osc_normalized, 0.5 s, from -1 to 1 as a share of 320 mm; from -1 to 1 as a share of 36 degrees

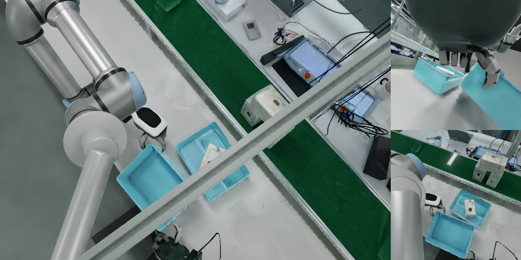R 6 23 132, 32 94 13, -92 34 -22, 63, tips 33 74 198, 38 153 203, 32 113 125, 3 132 142, -23 143 118. L 140 344 157, -41 -75 -51, 85 -51 7, 67, tips -24 74 200, -29 155 206, -19 114 124, -3 124 104, 16 127 84. Camera 152 3 1516, 14 23 -96, 86 -51 0

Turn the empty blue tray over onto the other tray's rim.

[0.036, 0.000, 0.030, 0.002, -0.197, -0.012, 0.12, 0.000, 0.000, 0.000, 0.000, 0.000, 0.000, 0.000, 0.000, 0.000, 0.000, 0.000, 0.000, 0.000, 0.000, 0.000, 0.029, -0.002, 0.085, 0.009, -0.198, -0.012, 0.14, 0.000, 0.000, 0.000, 0.001, -0.003, -0.001, 0.000, 0.000, 0.000, 0.000, 0.000, 0.000, 0.000, 0.000, 0.000]
